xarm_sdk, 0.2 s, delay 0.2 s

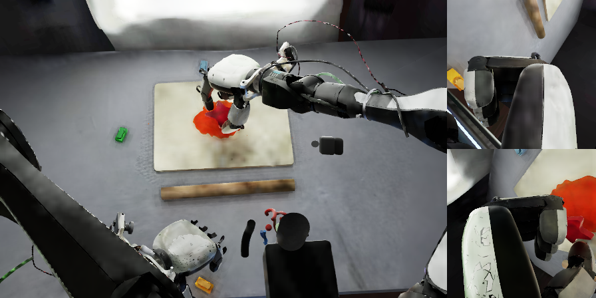R 465 68 54, -40 67 -63, -86 -51 0, 47, tips 42 111 71, 44 41 75, 27 74 5, 42 71 -8, 54 69 -23. L 109 117 50, -24 -20 -95, 82 -56 -8, 59, tips 0 -112 82, -1 -27 83, 20 -69 19, 39 -66 14, 58 -65 9. Camera -102 93 1013, 45 -3 -89, -7 -100 0
right.set_servo_cartesian([465.2, 68.1, 53.5, 179.8, 51.3, -59.6])
right.set_gripper_position(427)
right.move_thumb(42.1, 110.9, 70.8)
right.move_index(44.1, 40.7, 75.3)
right.move_middle(26.9, 73.9, 4.9)
right.move_ring(41.9, 71.2, -8.3)
right.move_little(54.3, 69.2, -23.3)
left.set_servo_cartesian([109.2, 116.8, 50.3, -174.9, 17.5, 57.4])
left.set_gripper_position(518)
left.move_thumb(0.5, -111.8, 81.7)
left.move_index(-1.0, -27.1, 82.8)
left.move_middle(19.8, -68.9, 18.8)
left.move_ring(38.9, -66.5, 14.4)
left.move_little(57.9, -64.6, 8.7)

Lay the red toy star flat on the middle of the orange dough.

right.set_servo_cartesian([481.6, 77.3, 40.2, 176.6, 51.8, -65.0])
right.set_gripper_position(298)
right.move_thumb(42.0, 111.3, 70.8)
right.move_index(44.1, 40.5, 75.4)
left.set_servo_cartesian([112.0, 113.0, 55.1, -176.2, 17.7, 57.0])
left.set_gripper_position(571)
left.move_thumb(0.5, -111.5, 81.7)
left.move_index(-0.9, -27.6, 82.7)
